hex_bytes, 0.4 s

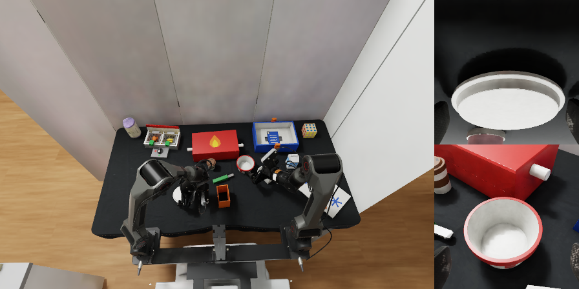R 154 971 517, -58 54 61, 72 -1 69, 99. L -193 1020 403, -49 87 0, 0 0 -100, 98. Camera 1042, -2 83 55, 100 3 0

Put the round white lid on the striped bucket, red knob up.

8E78A97B25CB603A120017F780380280080080000C
